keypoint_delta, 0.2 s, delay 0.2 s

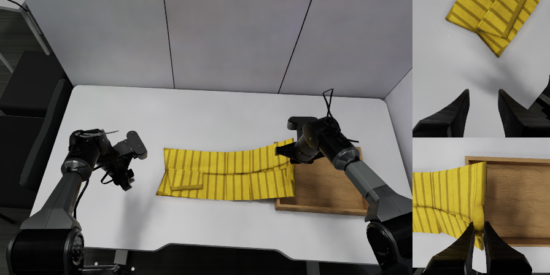R 261 807 385, 1 99 16, 100 -1 -4, 11. L -220 812 340, 14 99 8, 51 -1 -86, 38. Camera 960, 0 87 49, 100 0 0

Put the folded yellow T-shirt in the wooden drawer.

R560489491533499504511495504 L500500500502500496498500504
